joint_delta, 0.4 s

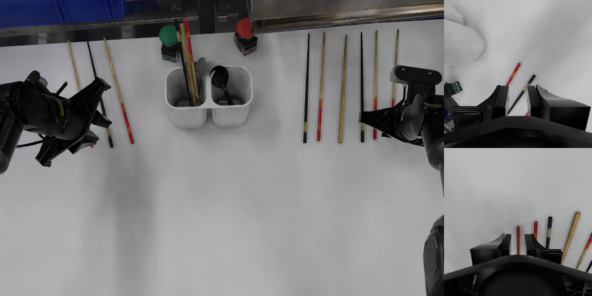R joints -6 126 -88 0 43 3, 471 -348 35, 26 -3 -96, 15 99 1, 20. L joints -9 116 -91 -21 59 -44, 436 183 116, 19 -32 -93, -70 62 -36, 21. Camera 108 -30 1019, 31 0 -95, 1 -100 0

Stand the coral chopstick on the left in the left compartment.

R500500500500500500499 L428555559786363570501
